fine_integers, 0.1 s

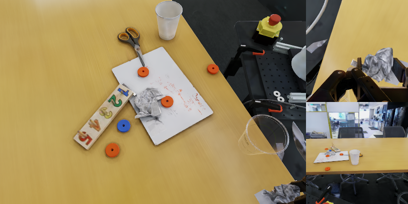R 252 409 112, -1 -1 -100, 69 72 -1, 51. Camera 520 427 544, 3 -45 -89, -100 -4 -1
25198,40857,11225,-11662,-29058,167,5143

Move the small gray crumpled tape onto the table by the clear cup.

25690,42120,3939,-11647,-29100,40,1090
